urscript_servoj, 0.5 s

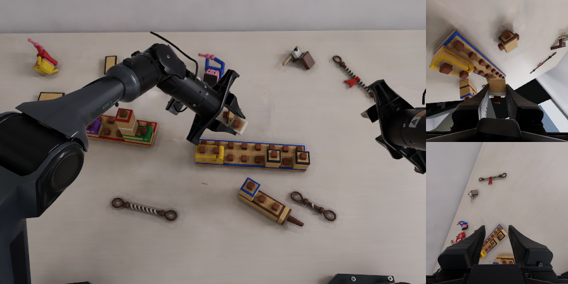R joints -5 65 -46 -2 41 62, 291 -296 198, 56 2 -83, -70 -52 -49, 47. L joints -30 126 -92 -49 56 -50, 356 -46 108, -7 -65 -76, 75 -53 39, 31. Camera -4 8 698, 47 -1 -88, -2 -100 0
servoj([-0.0932, 1.1420, -0.7953, -0.0344, 0.7159, 1.0854]) # right
rq_move(135) # right
servoj([-0.5202, 2.1912, -1.6093, -0.8608, 0.9732, -0.8778]) # left
rq_move(176) # left

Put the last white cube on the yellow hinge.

rq_move(133) # right
servoj([-0.4790, 2.0148, -1.3641, -0.8529, 0.9403, -1.4116]) # left
rq_move(255) # left
